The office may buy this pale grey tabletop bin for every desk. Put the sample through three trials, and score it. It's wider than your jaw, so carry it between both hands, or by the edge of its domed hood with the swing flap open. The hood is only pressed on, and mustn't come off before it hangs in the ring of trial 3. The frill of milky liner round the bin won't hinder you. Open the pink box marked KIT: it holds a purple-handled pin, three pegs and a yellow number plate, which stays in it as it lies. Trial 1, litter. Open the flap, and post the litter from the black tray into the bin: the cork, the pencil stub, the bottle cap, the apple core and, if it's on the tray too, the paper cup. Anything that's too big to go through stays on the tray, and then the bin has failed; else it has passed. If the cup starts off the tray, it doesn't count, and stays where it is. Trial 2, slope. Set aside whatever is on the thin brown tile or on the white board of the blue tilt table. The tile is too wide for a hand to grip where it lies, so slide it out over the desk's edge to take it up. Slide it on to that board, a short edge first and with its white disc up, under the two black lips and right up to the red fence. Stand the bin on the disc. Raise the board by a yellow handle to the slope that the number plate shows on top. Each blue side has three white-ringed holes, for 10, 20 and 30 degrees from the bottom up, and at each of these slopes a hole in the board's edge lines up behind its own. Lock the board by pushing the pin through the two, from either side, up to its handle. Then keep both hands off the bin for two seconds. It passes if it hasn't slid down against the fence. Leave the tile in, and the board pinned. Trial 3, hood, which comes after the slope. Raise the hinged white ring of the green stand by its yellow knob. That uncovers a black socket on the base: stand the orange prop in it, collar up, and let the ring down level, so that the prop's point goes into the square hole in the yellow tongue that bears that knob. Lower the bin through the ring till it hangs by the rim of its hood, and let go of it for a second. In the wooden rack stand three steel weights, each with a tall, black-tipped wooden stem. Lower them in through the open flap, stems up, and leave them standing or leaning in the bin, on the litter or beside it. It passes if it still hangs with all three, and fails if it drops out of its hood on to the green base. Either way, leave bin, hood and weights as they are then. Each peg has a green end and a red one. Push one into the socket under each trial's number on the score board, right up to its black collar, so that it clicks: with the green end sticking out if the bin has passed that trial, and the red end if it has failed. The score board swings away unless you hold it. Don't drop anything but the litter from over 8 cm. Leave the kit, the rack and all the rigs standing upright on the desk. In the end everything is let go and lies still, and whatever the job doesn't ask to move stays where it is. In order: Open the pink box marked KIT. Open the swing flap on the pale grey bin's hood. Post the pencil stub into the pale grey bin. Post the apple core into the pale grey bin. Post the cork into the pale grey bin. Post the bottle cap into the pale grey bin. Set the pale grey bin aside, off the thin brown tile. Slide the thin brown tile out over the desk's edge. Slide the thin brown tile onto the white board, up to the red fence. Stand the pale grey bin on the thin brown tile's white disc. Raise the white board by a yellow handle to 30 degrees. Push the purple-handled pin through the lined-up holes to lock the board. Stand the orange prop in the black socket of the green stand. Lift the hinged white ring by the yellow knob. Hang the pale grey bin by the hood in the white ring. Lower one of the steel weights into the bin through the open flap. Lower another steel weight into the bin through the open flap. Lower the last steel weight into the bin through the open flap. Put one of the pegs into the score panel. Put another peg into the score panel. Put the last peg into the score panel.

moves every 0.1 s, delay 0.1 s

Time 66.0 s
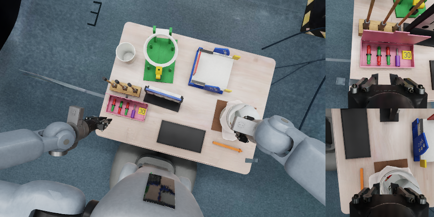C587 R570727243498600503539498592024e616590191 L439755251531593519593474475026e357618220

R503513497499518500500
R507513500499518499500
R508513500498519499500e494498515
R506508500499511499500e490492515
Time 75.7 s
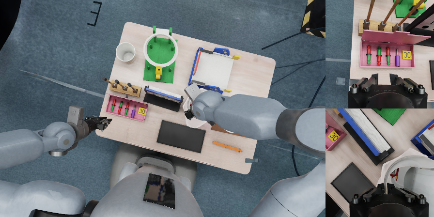C587 R529753258492600496584509554009e582603242 L439755251531593519593474475026e357618220

R500501499500500500513
hold
hold
hold
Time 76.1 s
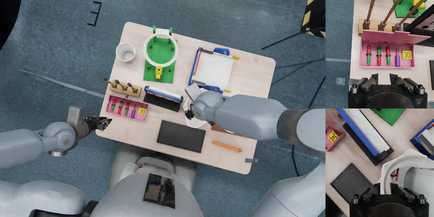C587 R529753258492600496584509554021e582603242 L439755251531593519593474475026e357618220

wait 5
R500492500
R500483500
R500474496
R499469492
R502476479
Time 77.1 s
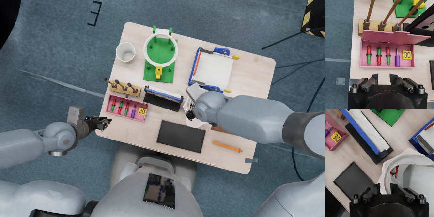C587 R530745256492600496584509554021e584597239 L439755251531593519593474475026e357618220

R505485470
R505491467
R512494471504502503540e517488480
R519496473508504505540e530492470
